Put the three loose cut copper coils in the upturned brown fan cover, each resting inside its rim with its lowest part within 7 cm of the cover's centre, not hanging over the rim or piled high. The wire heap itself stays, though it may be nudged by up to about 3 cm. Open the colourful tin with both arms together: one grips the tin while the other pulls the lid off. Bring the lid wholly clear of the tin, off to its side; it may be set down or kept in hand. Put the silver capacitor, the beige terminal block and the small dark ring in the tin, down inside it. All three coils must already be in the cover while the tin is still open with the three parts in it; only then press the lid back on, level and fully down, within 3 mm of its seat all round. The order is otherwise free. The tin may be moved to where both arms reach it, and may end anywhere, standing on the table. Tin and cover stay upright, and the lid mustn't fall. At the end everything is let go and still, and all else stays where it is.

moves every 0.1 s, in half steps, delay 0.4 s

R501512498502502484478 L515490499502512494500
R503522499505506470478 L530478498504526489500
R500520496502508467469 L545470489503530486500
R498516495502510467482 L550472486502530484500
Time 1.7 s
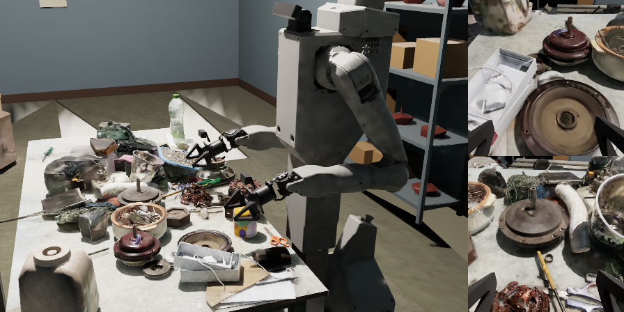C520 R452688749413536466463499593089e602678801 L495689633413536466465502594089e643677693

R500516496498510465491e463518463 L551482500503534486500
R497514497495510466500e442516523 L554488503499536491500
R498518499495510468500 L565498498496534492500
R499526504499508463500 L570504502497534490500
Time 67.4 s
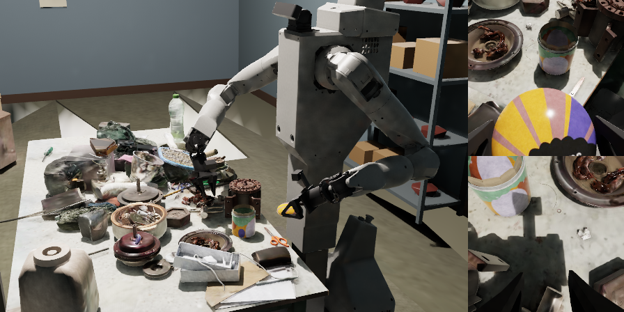C520 R475702693527577443410500457039e487643828 L544687638430557543552499585087e664665685

R498526516511518500500
R500524511508514501500
R500520506506512500500
R504518501504510500500
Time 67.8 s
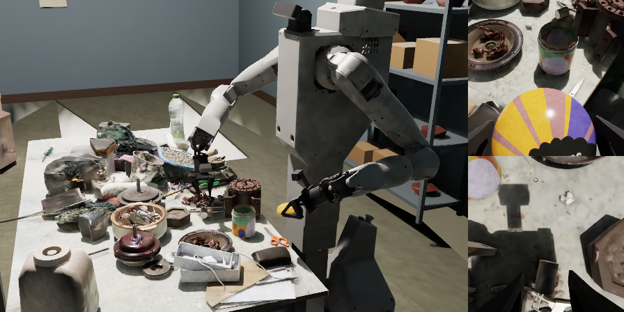C520 R470706699511584447402499479039e491644832 L544687638430557543552499585087e664665685

R504516501504508500500
R504516501504508500500
R501516503504508500500e497498497
R502514501503508499500e492494497
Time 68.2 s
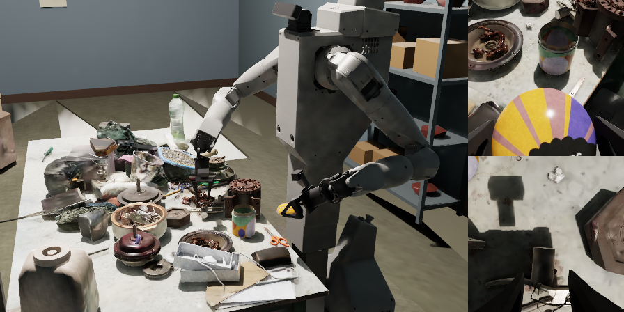C520 R469710702505587451401499489039e494647832 L544687638430557543552499585087e664665685

R499506502
R494498500
R496498500
hold
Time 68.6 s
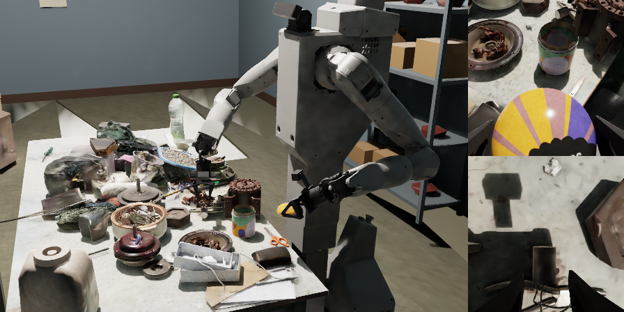C520 R470714702502589454400500495039e495648832 L544687638430557543552499585087e664665685

hold
R497520503
R495540507
R498548506
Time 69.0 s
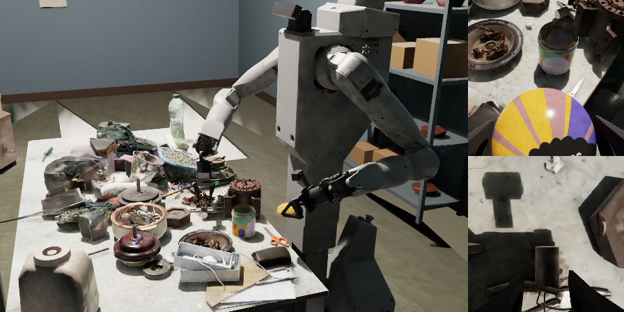C520 R470714702502589454400500496039e494648831 L544687638430557543552499585087e664665685

R508550503
R512538496e495502490
R508526495e489496490
R502508494501498498492
R500500500
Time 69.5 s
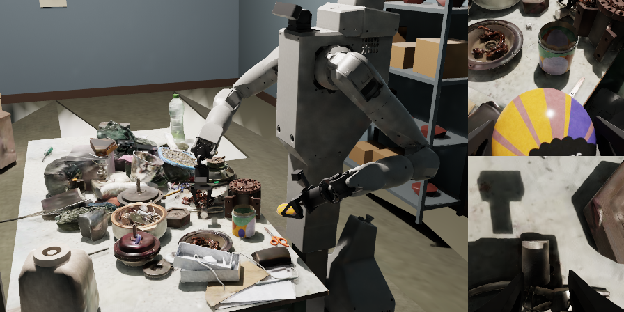C520 R467720704501589454400499497039e495648831 L544687638430557543552499585087e664665685

R500500500500500500504
R501498498500500500508
R503500499500500500505
hold
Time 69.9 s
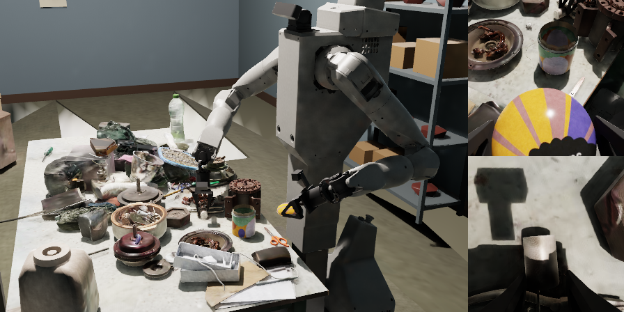C520 R468724704501589454400499497033e494649831 L544687638430557543552499585087e664665685

R504502500
R502502494
R504504489499498497500
R503502491499498497492
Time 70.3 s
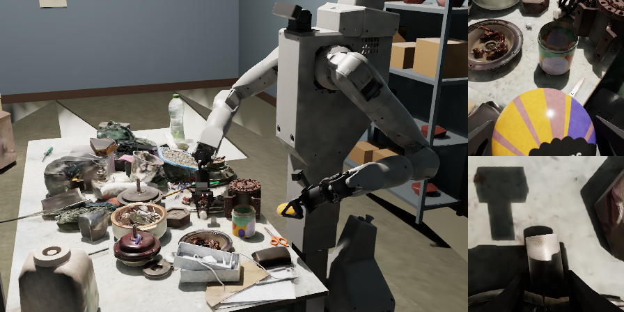C520 R468724704501589455400499497038e494649830 L544687638430557543552499585087e664665685

R503500492499498497492
R504498495500498500485
R501498496500500500485
R503500497500500500485
R503500497500498500492
R503500497500498500492
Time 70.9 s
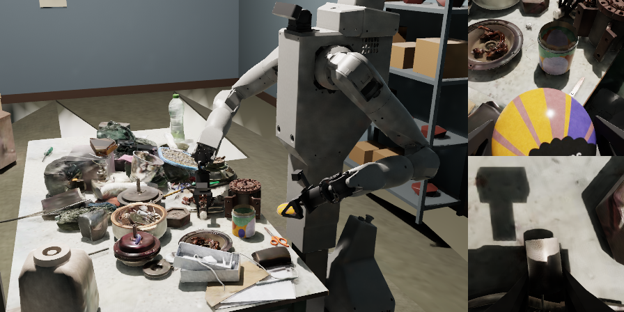C520 R468724703502589454400500497029e494649830 L544687638430557543552499585087e664665685

R503464497500500500492
R503428497
R501402496e475460516
R490394498e468452516
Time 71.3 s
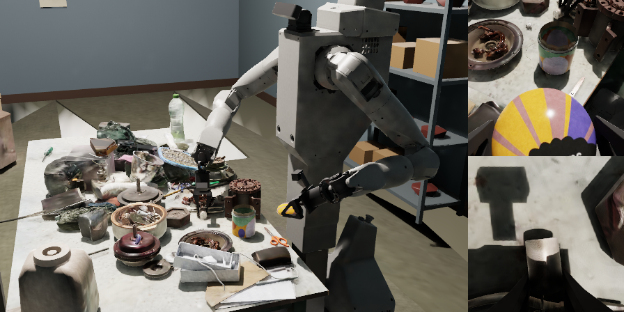C520 R468724703502589454400500496028e494649830 L544687638430557543552499585087e664665685

R485432501
R491476501
R501504503
R509510503
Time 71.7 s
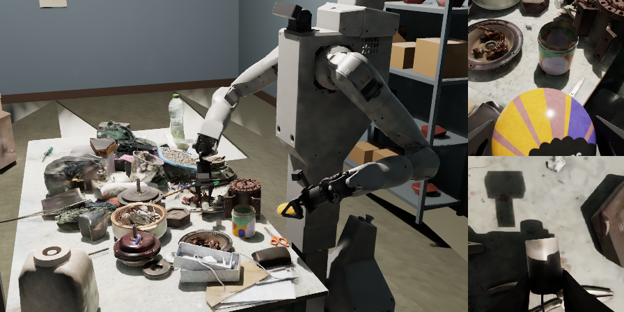C520 R470712703503589455400501496028e492646831 L544687638430557543552499585087e664665685

hold
R496496499
R496496499
hold
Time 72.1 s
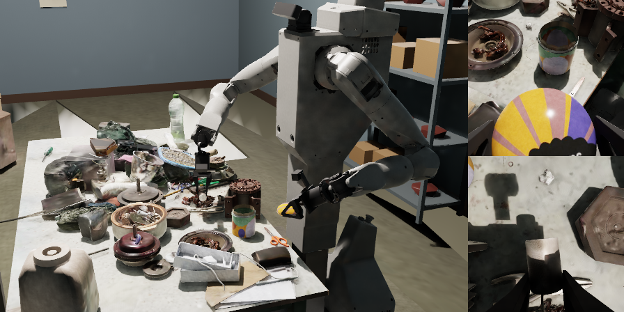C520 R468705702501589455400499496028e489642832 L544687638430557543552499585087e664665685

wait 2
R510484491504484500490
R522470480511468500490
R516454469512462507490
R513444458512460509490e421432441
R522448457512458509490e421428432
R530454458514454509490e423426425
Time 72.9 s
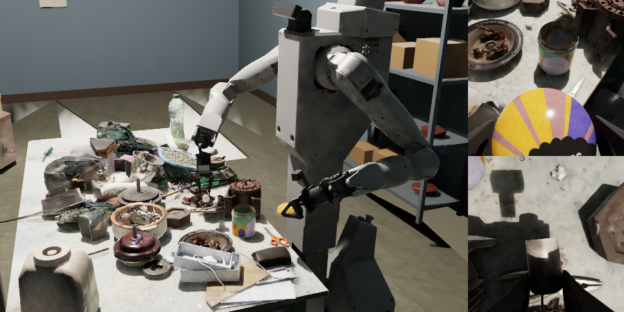C520 R472706703507590458401503490028e487640831 L544687638430557543552499585087e664665685

R536456456516448510490e427430415
R540458449515446512490e433434405
R540460444514446514490e439442399
R540464444512448515490e450452398
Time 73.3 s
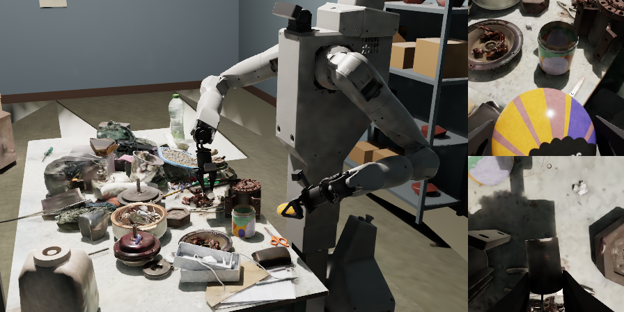C520 R475700699513593466405502469028e477631823 L544687638430557543552499585087e664665685

R537472445510454514490
R537482452508460512490
R537490458508462512490e486492422
R537488456506460513490e495504428
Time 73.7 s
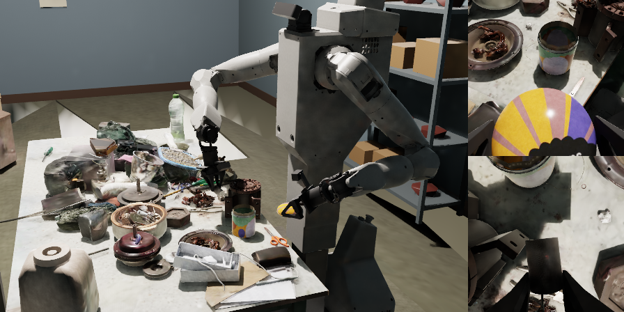C520 R483695693516597481419502441028e467622810 L544687638430557543552499585087e664665685

R544496456505462510490
R547502464508462512490
R544498456505460515490e502508424
R538492450501462513490e510522431
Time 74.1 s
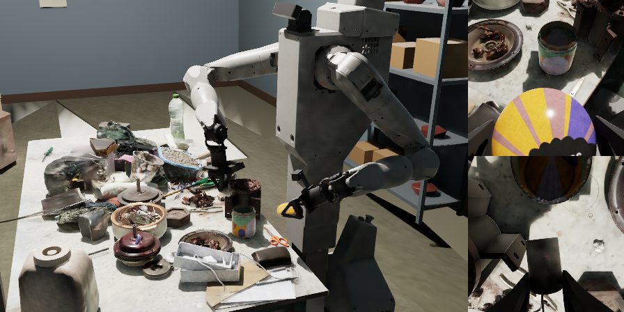C520 R489691685511599492440500420028e461616793 L544687638430557543552499585087e664665685

R534502466500478506490
R537514486504490501490
R528508483502494501490e518544479
R523506479e523554483
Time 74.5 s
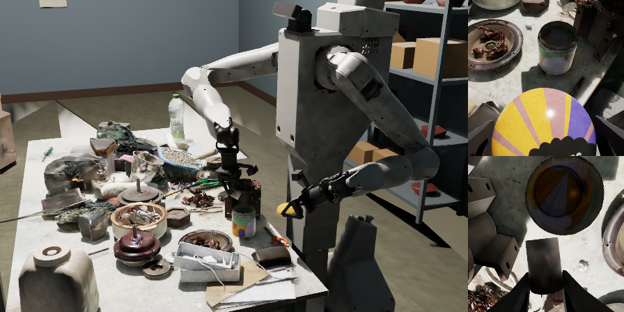C520 R496691677503600498463500407028e461615780 L544687638430557543552499585087e664665685

R531512479500496500490
R529514491
R519504488500496500490e517534489
R511498483e520538492
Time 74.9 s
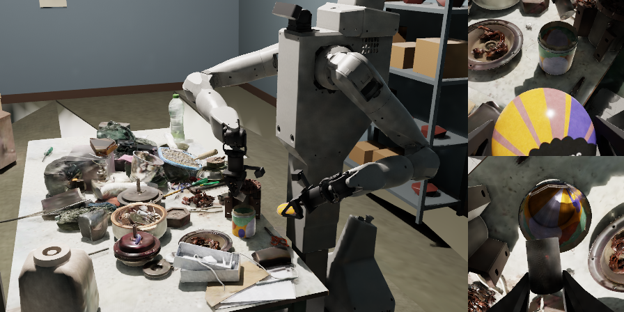C520 R501691672501600499471500404028e463620773 L544687638430557543552499585087e664665685

R517508487500498500490
R525514496
R516502491500496500490
R507498492e510518497
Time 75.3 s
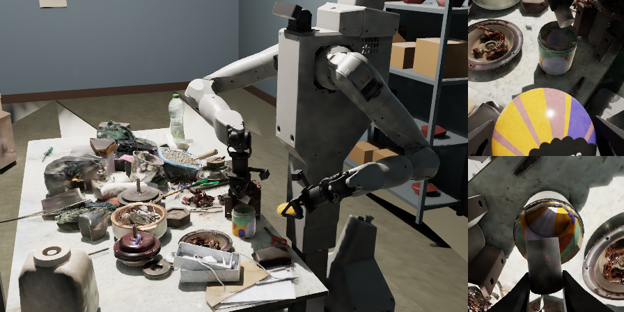C520 R504691670500600500473500404028e466626770 L544687638430557543552499585087e664665685

R501500496e508516501
R505504498
R506506502
R504502501
